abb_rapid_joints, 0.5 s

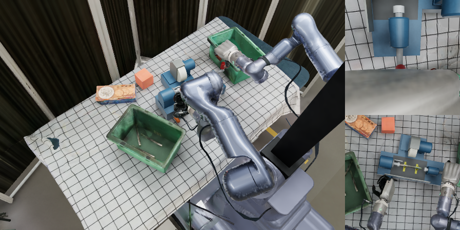R joints 73 -72 24 -106 21 86 -80, 482 -246 179, 10 -1 -100, 98 -18 10, 35, tips -13 92 121, -28 121 144, -27 72 89, -41 85 76, -54 84 63. L joints -114 -82 20 -116 0 67 80, 425 103 148, 29 57 -77, 58 -74 -33, 34, tips 2 97 116, 18 127 137, 22 85 85, 38 88 75, 62 88 84. Camera -26 490 1081, 41 -34 -85, -63 -77 0
T_ROB_R: MoveAbsJ [73.2,-72.5,24.3,-105.8,21.4,86.3,-79.9], vmax, fine, tool0;
T_ROB_R: g_MoveTo 34.5;
T_ROB_R: Set_thumb [-13.3,92.2,120.9];
T_ROB_R: Set_index [-28.4,121.2,144.1];
T_ROB_R: Set_middle [-27.2,71.7,88.6];
T_ROB_R: Set_ring [-41.1,84.5,76.3];
T_ROB_R: Set_little [-54.3,83.9,62.7];
T_ROB_L: MoveAbsJ [-113.6,-81.9,20.4,-115.9,-0.4,67.3,80.0], vmax, fine, tool0;
T_ROB_L: g_MoveTo 33.6;
T_ROB_L: Set_thumb [1.6,96.6,116.2];
T_ROB_L: Set_index [18.1,126.7,136.8];
T_ROB_L: Set_middle [22.0,85.1,84.8];
T_ROB_L: Set_ring [37.7,88.2,75.0];
T_ROB_L: Set_little [62.1,88.0,84.3];

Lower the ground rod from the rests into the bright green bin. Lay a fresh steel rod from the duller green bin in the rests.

T_ROB_R: MoveAbsJ [81.8,-84.0,26.8,-97.3,22.0,92.5,-77.6], vmax, fine, tool0;
T_ROB_R: g_MoveTo 31.3;
T_ROB_R: Set_thumb [-13.3,92.3,120.8];
T_ROB_R: Set_index [-28.4,121.1,144.0];
T_ROB_R: Set_little [-54.3,83.9,62.8];
T_ROB_L: MoveAbsJ [-109.3,-75.8,15.2,-116.8,-8.3,70.1,71.2], vmax, fine, tool0;
T_ROB_L: g_MoveTo 33.5;
T_ROB_L: Set_thumb [1.4,97.2,115.4];
T_ROB_L: Set_index [18.0,125.8,136.6];
T_ROB_L: Set_middle [21.9,85.1,84.8];
T_ROB_L: Set_ring [37.6,88.2,74.9];
T_ROB_L: Set_little [62.1,88.0,84.4];
